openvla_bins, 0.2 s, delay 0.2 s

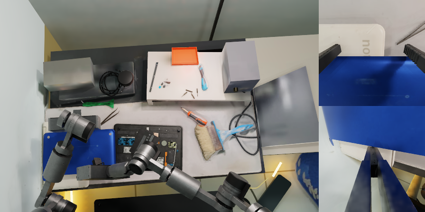R -277 254 1236, -68 23 69, 73 13 67, 0. L -290 81 1289, -5 15 99, 100 -6 6, 92. Camera 1310, 0 -26 -97

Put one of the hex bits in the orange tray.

128 126 119 128 128 128 0 127 125 123 128 128 128 255
